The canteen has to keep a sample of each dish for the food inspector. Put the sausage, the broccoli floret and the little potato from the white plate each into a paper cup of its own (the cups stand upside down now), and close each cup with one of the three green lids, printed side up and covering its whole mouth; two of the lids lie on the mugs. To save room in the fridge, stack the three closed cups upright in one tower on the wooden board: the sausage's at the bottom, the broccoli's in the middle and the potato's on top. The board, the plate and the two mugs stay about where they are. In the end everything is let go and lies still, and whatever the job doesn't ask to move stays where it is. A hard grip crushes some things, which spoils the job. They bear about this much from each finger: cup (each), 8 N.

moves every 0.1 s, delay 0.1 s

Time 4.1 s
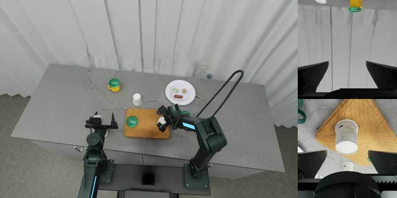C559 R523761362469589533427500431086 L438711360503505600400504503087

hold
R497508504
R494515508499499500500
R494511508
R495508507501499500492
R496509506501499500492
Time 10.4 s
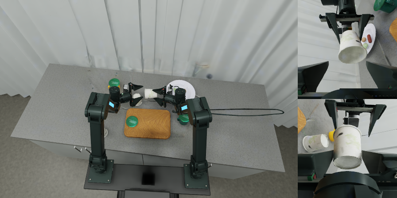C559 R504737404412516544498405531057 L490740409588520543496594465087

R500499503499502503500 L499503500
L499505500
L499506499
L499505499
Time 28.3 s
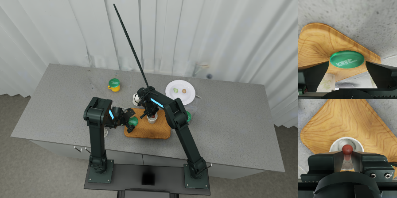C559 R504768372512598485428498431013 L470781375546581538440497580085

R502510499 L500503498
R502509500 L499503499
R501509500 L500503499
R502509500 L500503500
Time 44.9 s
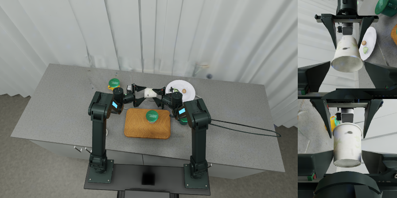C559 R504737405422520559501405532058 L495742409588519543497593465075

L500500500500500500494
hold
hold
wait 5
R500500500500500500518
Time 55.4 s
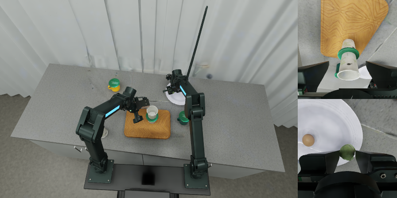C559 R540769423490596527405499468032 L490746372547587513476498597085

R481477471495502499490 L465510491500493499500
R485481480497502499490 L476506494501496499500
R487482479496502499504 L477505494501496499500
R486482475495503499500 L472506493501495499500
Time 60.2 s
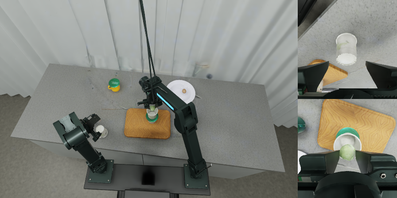C559 R503738374500600494403499476032 L418765355533587537428497570085

R500507502500499500490 L507514506
R500515502 L506518507500500500494
R500521502500499500504 L502518507501500501494
R500517501 L499511504
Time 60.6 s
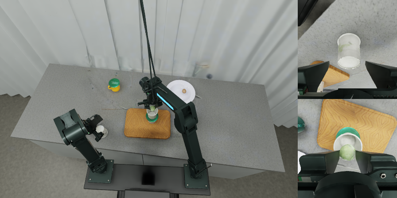C559 R503742374501600494403499476032 L421771356534587536429499570080

R499514502500500500490 L498510503501500501488
R499514501 L497511502501500501489
R499516500500499500504 L498511502501500501493
R500512500 L497506502
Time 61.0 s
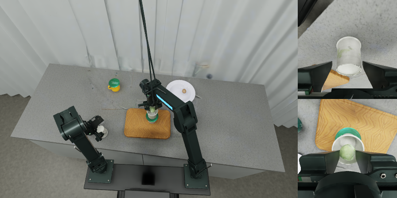C559 R503746374500600494403499476032 L421775356534587536429499570069

R499509501500499500490 L498503502
R500510501 L498501501
R500511500500500500504 L498501501
R500512500 L499501501
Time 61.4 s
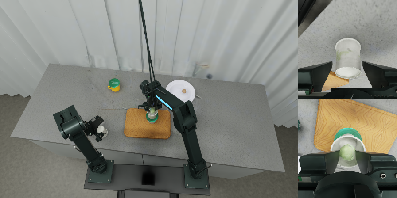C559 R503749374500600494403499476032 L421776357534587536429499570069

R500511500500500500490 L498501501
R500509500
R500506500499499499504
R500504500
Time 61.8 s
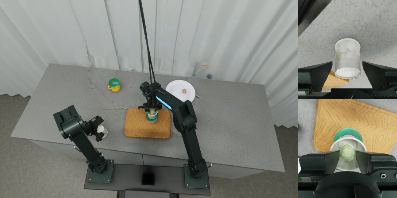C559 R503751374500600494403499476032 L421776357534587537429498570069

R500503500500500500490
hold
R500502500500499500504
hold
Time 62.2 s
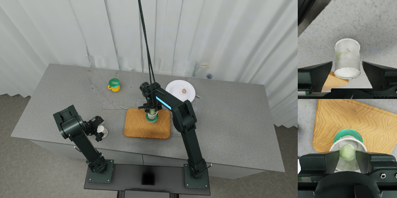C559 R503752374501600494403499476032 L421776357534587537429498570069

R499500501500500500490
R499500500500500500514 L500501500500500500487
L500501500500500500487
L500500500500500500492
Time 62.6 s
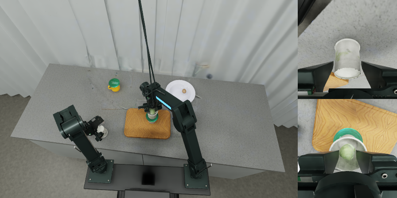C559 R503751374500600494403499475041 L421776357534587537429498570058

R500501499500500500493
R500501499500500500493
R500501499500500500495
hold
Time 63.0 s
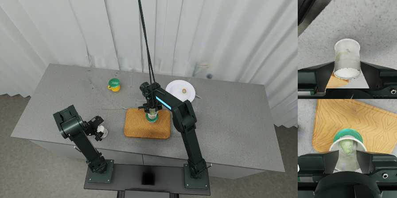C559 R503752374500600494403499475035 L421776357534587537429498570058

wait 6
R500484500 L500493500
R500469500 L500485500
R501470500 L501487499
R505470499502497501500 L507488503495496494500
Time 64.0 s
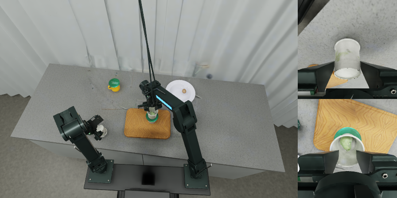C559 R502744375500600495403498475035 L420772357533586538429497570058

R510469498504495502500 L512487507492493488500
R521483499507492504508 L519486515491491486500
R531502499508491505508 L525488517491491485500
R532515501508491504505 L526491517491492487500
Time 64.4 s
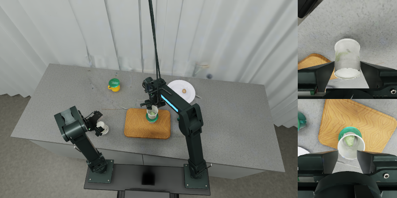C559 R510739372497600500405497468042 L425768363541585533424512564058

R530514504510491505511 L524491517492492487500
R529513504511491506510 L524491517492492487500
R531514504510491506506 L524490518492492487500
R518508505507493504500 L516494512495494491500
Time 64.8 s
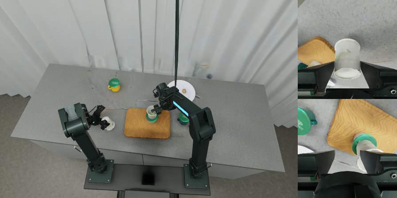C559 R523746371491599509409496459052 L433765369550581529422529555058

R518507505508493504511 L516494512495494491500
R523510502509492505510 L519493515493494490500
R533514502509491505506 L523490520493493488500
R520508504507493504500 L517493512495495491500
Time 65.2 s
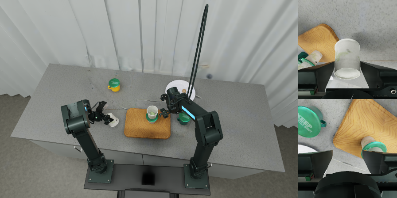C559 R533751370486598516412495452062 L439762375557577527422541547058

R519507504508492504511 L516494511494495492500
R523509503509491505511 L519493515493494490500
R533513502509491505506 L523491520493493488500
R520507504507493504500 L517494513495495491500
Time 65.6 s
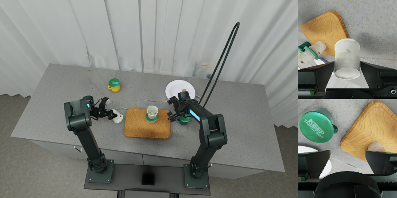C559 R544756369480596522417495445072 L446760380564573526424553538058

R518507504508492504513 L515494513495495492500
R523510503509491505513 L518493516494494491500
R532514501510491505508 L523490520494493489500
R520508502508492504500 L516493514496495492500
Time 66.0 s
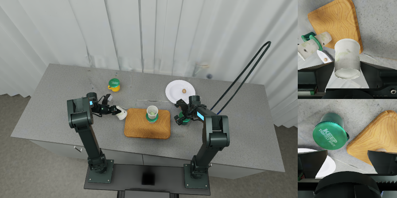C559 R554761369474592528421496439085 L452757385569568525428563529058

R518508502508491504500 L516493516495495491500
R523511501509490505500 L520492520493494489500
R528514499509491505500 L523491521493494488500
R516508501508491505500 L525489523493493487500
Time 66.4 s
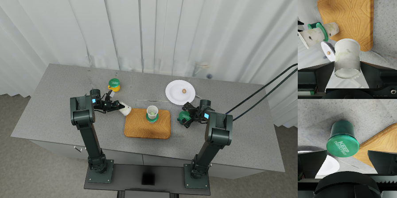C559 R564766368467589533427498432085 L459755391575561525434573519058

R506502502508491505500 L526488525492491486500
R501500502506493504500 L522490521494493489500
R500499502504496502500 L522490522493493489500
R498499501502498502500 L524490525492492487500
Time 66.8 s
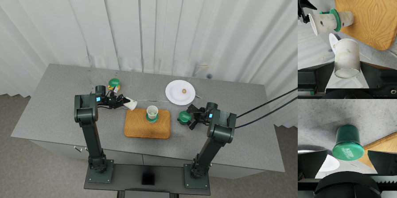C559 R566767369462585536432501427085 L467751398580553527444583505058

R497499501 L521491522494493489500
R497499500 L522490523494493488500
R498499500 L524488526492492487500
L522490522494493489500
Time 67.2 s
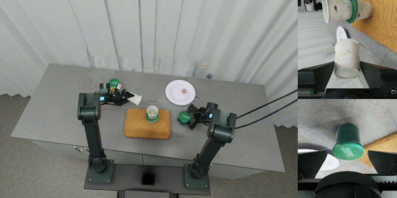C559 R566766369461585536432500426085 L475748406585543530457590492058

L523489523494493489500
L524488525493492487500
L520490522494493489500
L518490521495494490500
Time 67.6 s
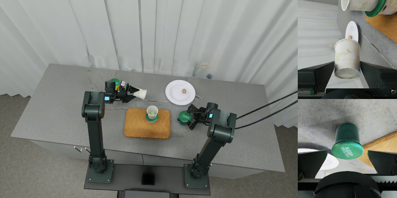C559 R565766369460584537432500426085 L484745413588534534471594480058

L516492520496494492500
L515493518496494493500
L513494516497495494500
L510495514498495495500
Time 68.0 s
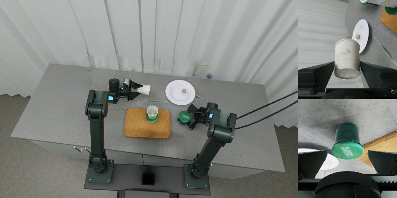C559 R565766369460584537432500426085 L489742418589528536481594473058

L508497512498495495500
L507497510498495494500
L506497510498495494500
L506497510498495494500
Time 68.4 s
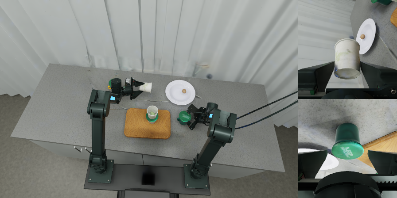C559 R565766369460584537432500426085 L492741420589523539489594468058

L506497509497495494500
L505498508498495495500
L503498506500497497500
L501499504
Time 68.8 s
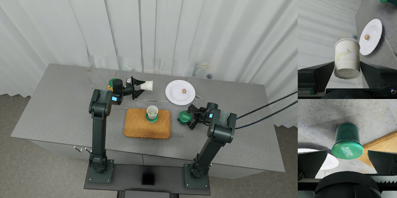C559 R565766369460584537432500426085 L494740422589520542496593463058

L500500503
L500501503
L500501503
L500500503
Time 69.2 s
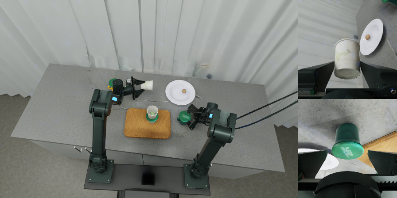C559 R565766369460584537432500426085 L494741422588519543497593464058

L500500502
hold
hold
hold
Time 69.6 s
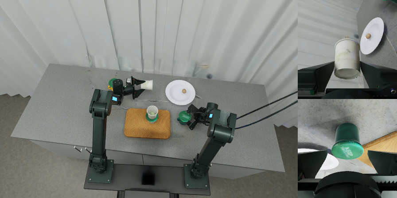C559 R565766369460584536432500426085 L493741423588519543497593465058

hold
R500505500
R500510500500499499500
R498513502
R496513503
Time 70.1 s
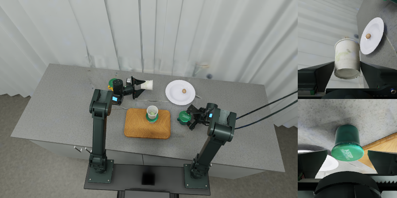C559 R565769369460584536433500426085 L494741423588519543497593465058

R497509503
R497506504
R496504505
R495504506
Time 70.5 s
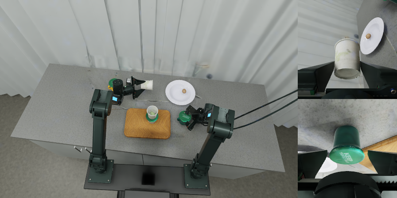C559 R563772370459584536434500425085 L494741423588519543497593465058

R496502507
R496501507
R496501506
R498501504
